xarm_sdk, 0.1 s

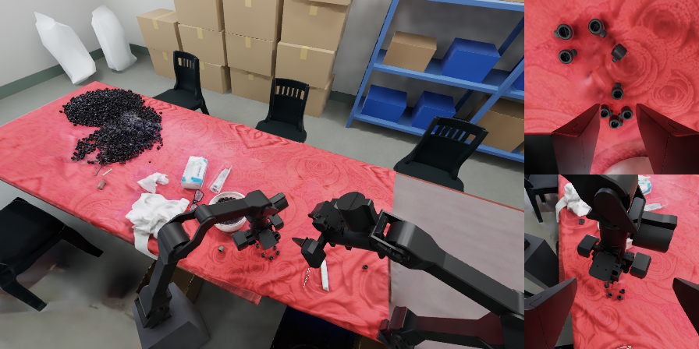R 191 -59 298, 41 66 -64, 85 -52 1, 86. L 258 71 57, -1 0 -100, -58 82 1, 31. Camera -116 49 851, 66 3 -75, 8 -100 3
right.set_servo_cartesian([190.9, -59.4, 297.6, 179.3, -50.5, 59.2])
right.set_gripper_position(850)
left.set_servo_cartesian([258.0, 71.2, 56.5, 179.4, -0.6, -144.7])
left.set_gripper_position(303)

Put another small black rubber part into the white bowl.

right.set_servo_cartesian([190.7, -59.4, 297.8, 179.3, -50.5, 59.1])
left.set_servo_cartesian([258.3, 71.6, 56.3, 179.4, -0.6, -144.7])
left.set_gripper_position(305)
